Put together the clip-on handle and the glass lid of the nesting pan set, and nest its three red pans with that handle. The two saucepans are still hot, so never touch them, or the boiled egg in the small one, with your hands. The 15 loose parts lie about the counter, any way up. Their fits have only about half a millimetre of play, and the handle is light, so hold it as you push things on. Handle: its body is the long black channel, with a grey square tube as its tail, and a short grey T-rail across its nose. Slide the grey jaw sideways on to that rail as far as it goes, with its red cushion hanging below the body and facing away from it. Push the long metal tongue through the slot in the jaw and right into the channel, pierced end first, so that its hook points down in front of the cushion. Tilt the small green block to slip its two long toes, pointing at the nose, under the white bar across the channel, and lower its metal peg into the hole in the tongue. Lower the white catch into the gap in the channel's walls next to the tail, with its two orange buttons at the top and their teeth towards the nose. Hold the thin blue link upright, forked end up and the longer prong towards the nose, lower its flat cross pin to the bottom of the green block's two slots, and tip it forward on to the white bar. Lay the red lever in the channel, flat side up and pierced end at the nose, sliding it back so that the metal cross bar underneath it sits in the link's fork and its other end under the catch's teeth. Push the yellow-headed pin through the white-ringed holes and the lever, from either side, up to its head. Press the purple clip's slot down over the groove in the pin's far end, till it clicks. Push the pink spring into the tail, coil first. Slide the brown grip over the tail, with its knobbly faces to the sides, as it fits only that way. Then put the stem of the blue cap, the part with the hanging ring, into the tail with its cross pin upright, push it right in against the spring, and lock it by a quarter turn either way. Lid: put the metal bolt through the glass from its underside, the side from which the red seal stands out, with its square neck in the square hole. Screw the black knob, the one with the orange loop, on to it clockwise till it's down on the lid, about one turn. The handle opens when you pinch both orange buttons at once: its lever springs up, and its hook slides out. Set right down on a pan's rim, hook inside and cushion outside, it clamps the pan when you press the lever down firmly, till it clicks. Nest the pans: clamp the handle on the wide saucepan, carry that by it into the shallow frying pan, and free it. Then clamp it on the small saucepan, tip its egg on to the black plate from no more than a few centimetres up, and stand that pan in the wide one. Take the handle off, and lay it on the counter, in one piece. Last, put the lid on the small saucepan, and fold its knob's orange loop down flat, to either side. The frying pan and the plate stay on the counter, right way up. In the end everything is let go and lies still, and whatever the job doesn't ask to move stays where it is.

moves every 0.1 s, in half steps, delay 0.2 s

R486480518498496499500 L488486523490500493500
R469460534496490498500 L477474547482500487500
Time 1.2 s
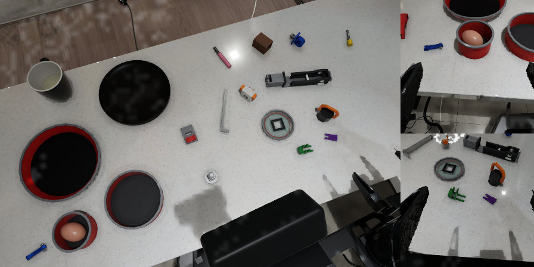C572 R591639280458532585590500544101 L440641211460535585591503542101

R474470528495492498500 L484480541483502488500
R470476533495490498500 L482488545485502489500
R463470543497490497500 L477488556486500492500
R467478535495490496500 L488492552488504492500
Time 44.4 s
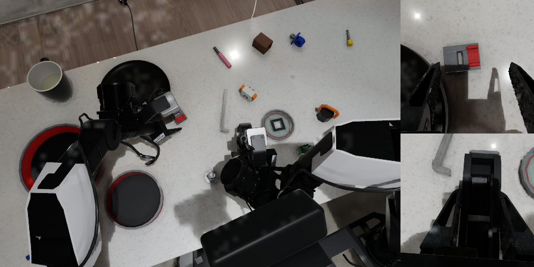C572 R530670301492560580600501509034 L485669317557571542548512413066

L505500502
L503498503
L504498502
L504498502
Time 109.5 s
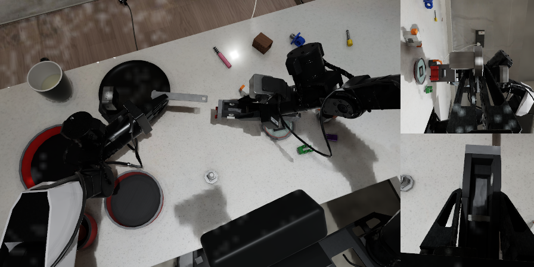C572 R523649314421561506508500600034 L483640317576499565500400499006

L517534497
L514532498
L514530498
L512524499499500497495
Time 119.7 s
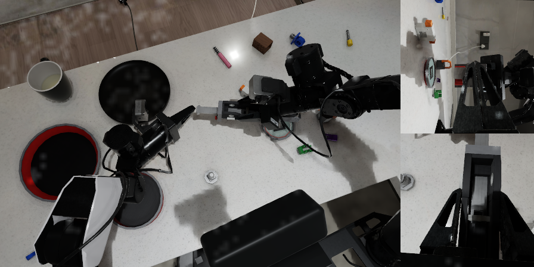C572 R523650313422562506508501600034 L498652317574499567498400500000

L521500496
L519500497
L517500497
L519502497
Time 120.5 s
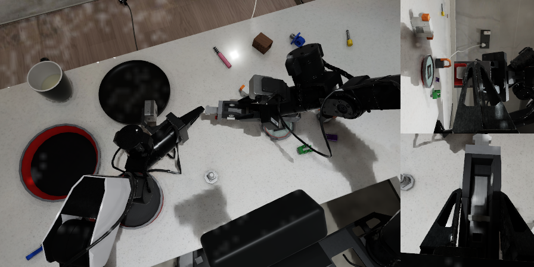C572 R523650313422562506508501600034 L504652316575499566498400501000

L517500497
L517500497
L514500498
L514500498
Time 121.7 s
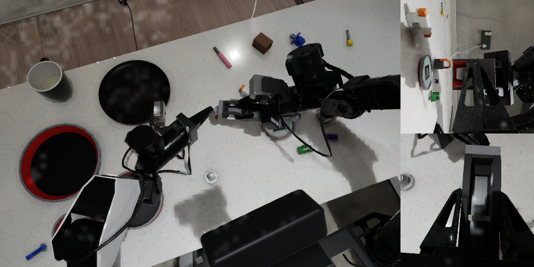C572 R523650314422562506508501600034 L509652316574499568498400501000

L511498496
L511498496
L511498496
L511498496
L511498496
L509498495
L515498496
L520498494
L525498494
R496498498 L528498491
R495498498 L533496491
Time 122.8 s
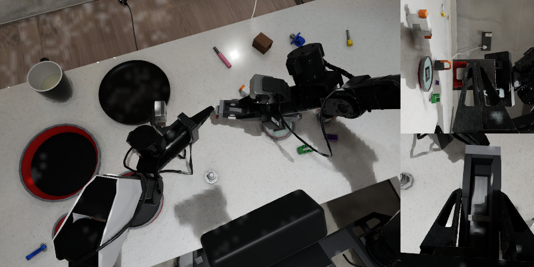C572 R524650314422563507509501600034 L509653317573500569499400501000

R493498497 L535494490501506498500
R493496497 L539494487501508498500
R492496494 L544492485501508498500
R490494493 L547492484501510498500
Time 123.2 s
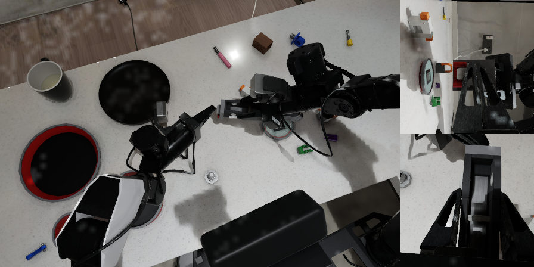C572 R524651315423563508510500599034 L510653318571500570499400501000

R488494492 L500500500500500500500
R486494492500496504490 L500500500
R487494490500496504490 L503500497
R487494490498494504490 L506500496
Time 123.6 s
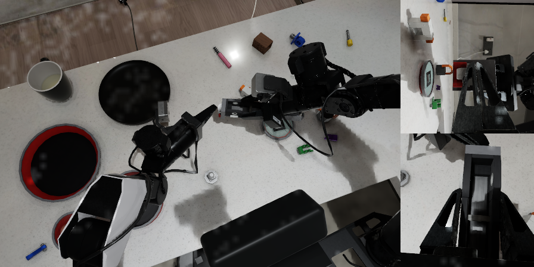C572 R525651315423564508511500599034 L510653318570500571499400501000

R487496490498494504490 L506500496
R487496490498496504490 L512500497
R487494490500496504490 L518500495
R487496490500494504490 L523500493
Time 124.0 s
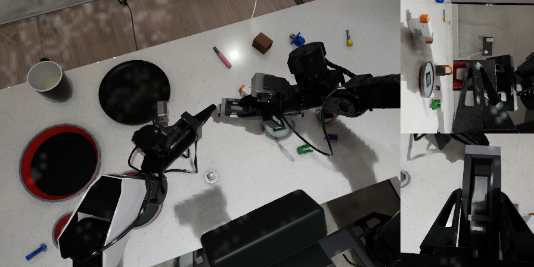C572 R525650315423564508511500599034 L510653318570500571499400501000

R488496488498494504490 L530502492
R488496488498494504490 L535502490
R494498499 L534504487498506499500
R494496504 L534502487498506499500
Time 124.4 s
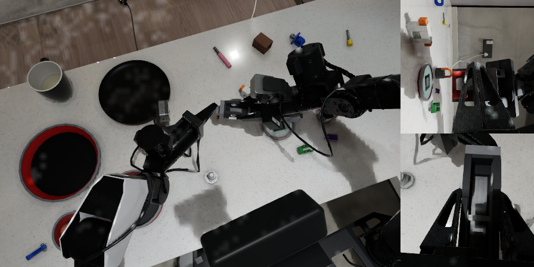C572 R524650313423563505509502600034 L512653319569500573499400500000

R494496504 L540500485498508499500
R493494506 L542500484498510499500
R491494505 L546500481501510498500
R490492507505500504490 L548498480501510498500
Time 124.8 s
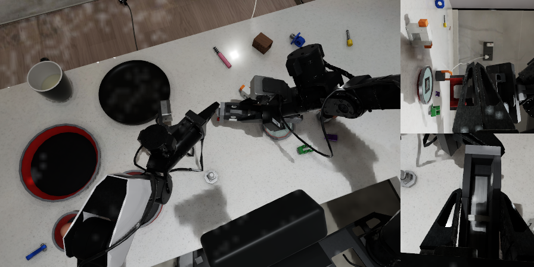C572 R524651313423564505509503600034 L513653320567501574500400501000

R490492507505500504490 L551498479499512497500
R490490508505500504490 L500500500500500500500
R490488508506500505490 L500500500
R490488508506500505490 L503500497
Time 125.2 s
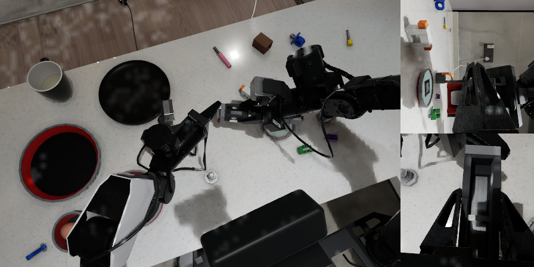C572 R524651312423564505509503600034 L513653321566500575500400500000

R490492507505500504490 L506502496
R492492507505500504490 L507504494
R492492507 L507504494
R478500510502514496490 L491504496
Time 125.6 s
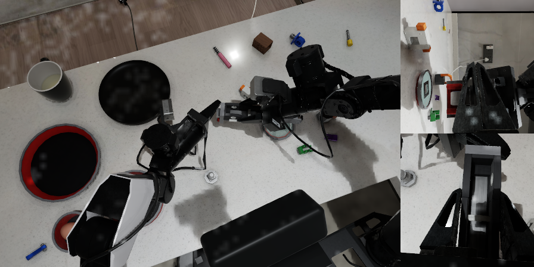C572 R524651313423563505509503600034 L513652321566500575500400499000

R466506513500528489490 L475504497
R459510514502534486490 L459502484
R461512520504536486490 L450500471
R463510523505536489490 L439492464499502502500
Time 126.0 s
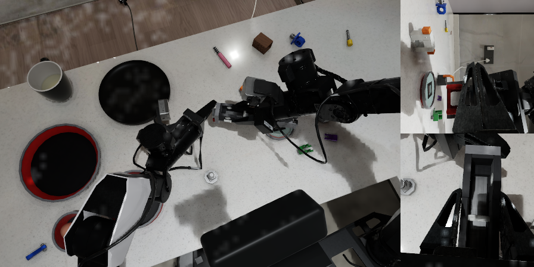C572 R519653312430570516525504597034 L507654320566501575501400500000

R464508517503534493490 L431494469498498504500
R471508507502524495490 L439492479
R475512506502520495490 L432492485499494506500
R480520504501524494490 L414494487498490510500
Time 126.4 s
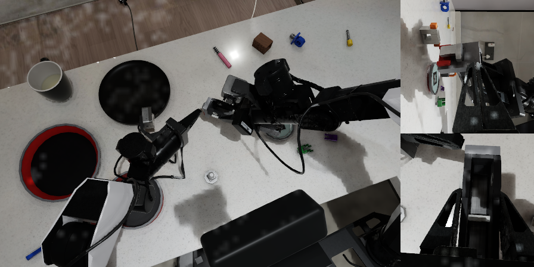C572 R513654315438572530544500590034 L501653314568501573501400501000

R481518503501524494490 L402492489497488512500
R479518502502524495490 L402490489497488512500
R479518502502526495490 L404490485497490512500
R479518502504524495490 L405490486498488510500
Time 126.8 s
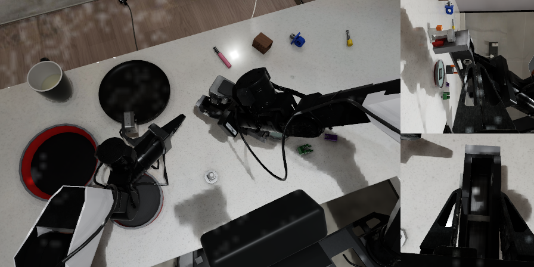C572 R509656317446574541558497581034 L489652310566507575508400502000

R478520501504524495490 L404490483497488512500
R479520502503526497490 L405492482498488514500
R479518502505524498490 L405490482499488513500
R481520503505524498490 L406488480496488514500
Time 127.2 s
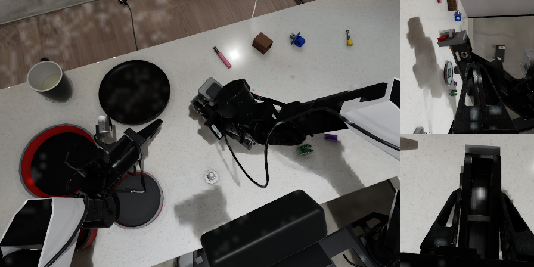C572 R505658317455573552572495569034 L475650307563513577515401504000

R479520502507526499490 L407490478495488515500
R479518502507524499490 L409486479497488516500
R479520502506524501490 L408486476497488516500
R481520503508526501490 L407486473494488517500
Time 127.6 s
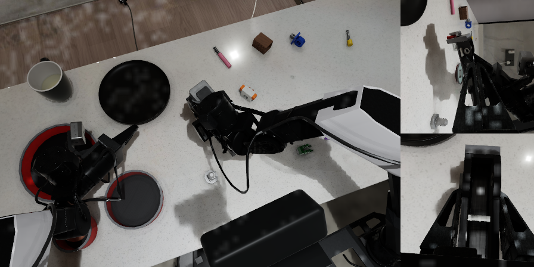C572 R501661318464570562583493556034 L461648303558520579524403506000

R484520502509524500490 L409484472496488518500
R482520501508522501490 L413480470495488522500
R481520503510524502490 L413480465493488525500
R483520503510524502490 L416478467494488524500
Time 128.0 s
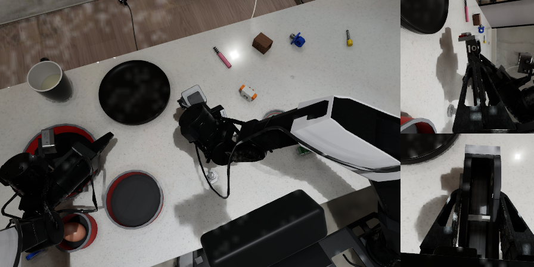C572 R497662319473565571591493541034 L448648297553530579536407511000

R482520501512524503490 L421478460494488524500
R481520503513524506490 L423482452492488527500
R482520501511520505490 L433482459493490525500
R481520503513524506490 L440480453490490526500
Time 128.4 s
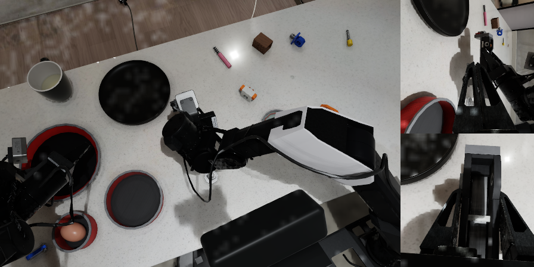C572 R493664320483557580597495524034 L437645289545542579550415517000

R479520504516528509490 L443484441486490531500
R486518502509518504490 L458484457492492523500
R498536499503506497490 L479484458492494523500
R509548504501502494490 L496492446485496528500
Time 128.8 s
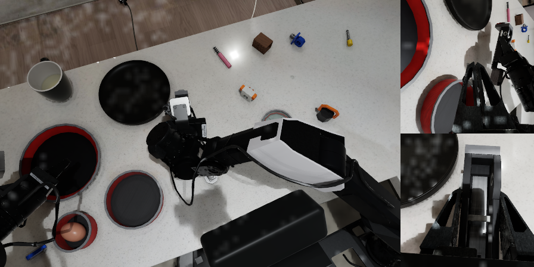C572 R488667320491550586600501510034 L430642280535554577563426523000

R513540506 L523488440482498529500
R515532507501502494490 L540486450486500527500
R513522506501502494490 L543490462489500519500
R510512507 L536494474492500514500
